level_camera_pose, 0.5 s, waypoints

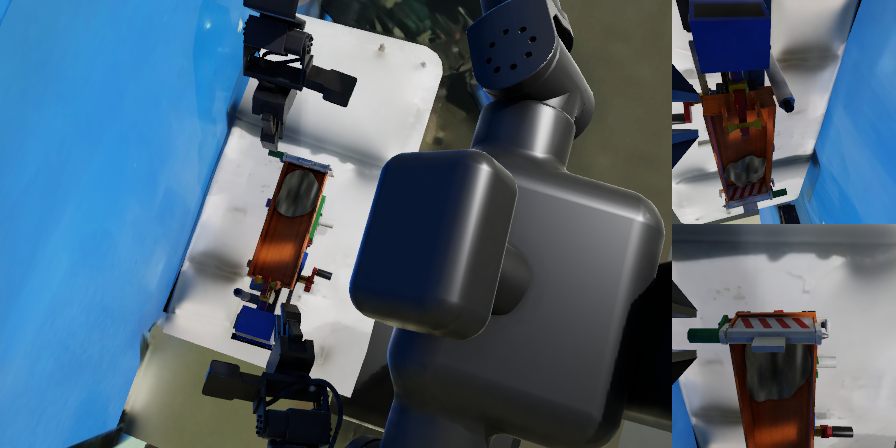R -111 1005 353, -12 90 -43, -26 -45 -86, 24. L -82 993 37, -11 66 74, 34 -67 66, 21. Camera 1150, 0 98 19, 100 0 0
R472751338488590457474455414024 L480748259489566574534433566021

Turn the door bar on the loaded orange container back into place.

R471756335489593464473462411025 L480748259489566574534432566022
